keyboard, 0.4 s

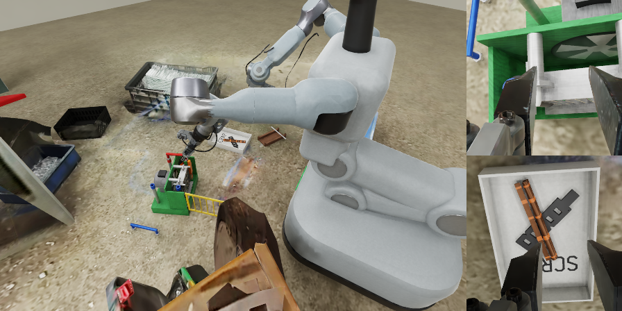R 85 852 1135, -15 99 6, -38 0 -92, 28. L -237 806 763, -58 80 -15, 13 27 95, 30. Camera 1090, 0 71 70, 100 0 0

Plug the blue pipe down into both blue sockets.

R> x1 L> a6 f9 s21 e1 j1 x1
